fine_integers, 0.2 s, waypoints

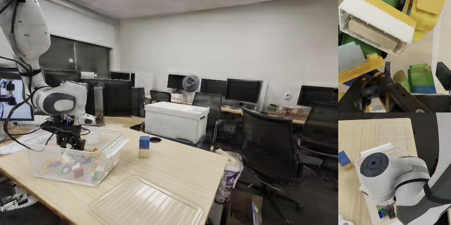R 427 183 26, -7 12 -99, -39 91 14, 66. Camera 123 -577 433, 80 56 -24, 59 -81 7
42747,18309,2551,6182,-30260,-2039,6590

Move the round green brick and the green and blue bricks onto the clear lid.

44230,18935,2373,6331,-30139,-1779,6660
